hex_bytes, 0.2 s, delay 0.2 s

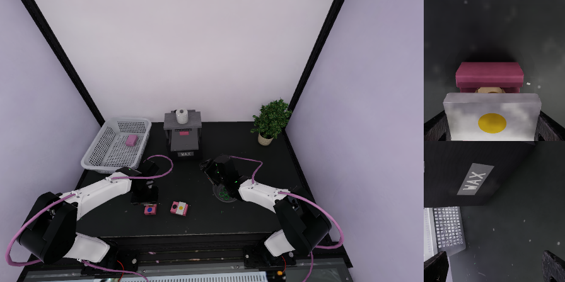R -13 726 454, -57 53 63, 52 82 -23, 63. L -259 802 325, 3 100 6, 100 -3 7, 53. Camera 847, 2 76 65, 100 -2 0

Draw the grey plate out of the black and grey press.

7DB78E8F19628968D84C98008008008008008007D0
